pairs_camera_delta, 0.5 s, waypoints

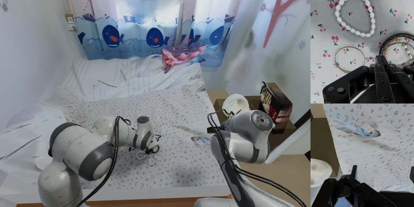R 333 151 821, -2 28 96, -100 -3 -1, 87. L -24 335 1086, 12 72 69, 35 -68 65, 4. Camera 1072, 1 -70 -71

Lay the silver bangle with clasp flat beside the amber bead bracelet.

L: position x=+2 y=-44 z=+40 rotation rx=-0.7 ry=-5.8 rz=-3.0 grip=-3
